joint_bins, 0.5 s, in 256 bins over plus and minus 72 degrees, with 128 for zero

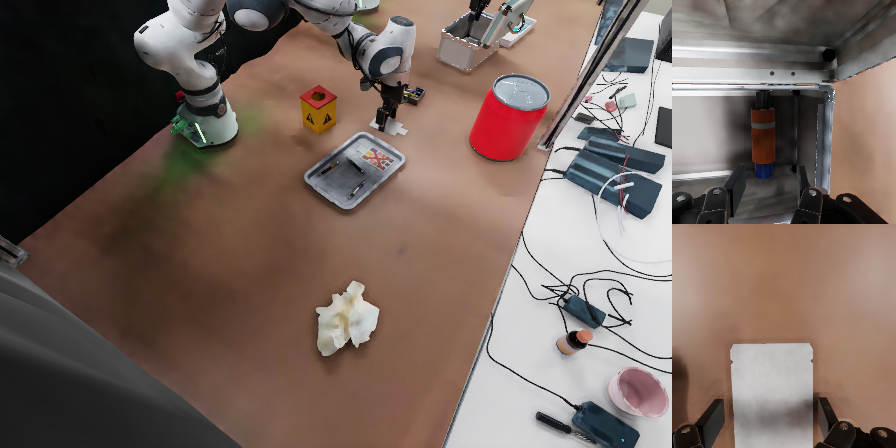R joints -7 44 43 -114 -48 139 -112, 474 -177 12, -1 -1 -100, 1 100 -1, 80. L joints -1 15 -14 -119 -13 133 7, 560 346 171, -5 -22 -97, -21 -95 23, 45. Camera 841 -1129 868, -29 48 -83, 86 52 0

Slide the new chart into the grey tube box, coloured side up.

129 129 127 128 127 129 128 222 128 128 128 128 128 128 128 133
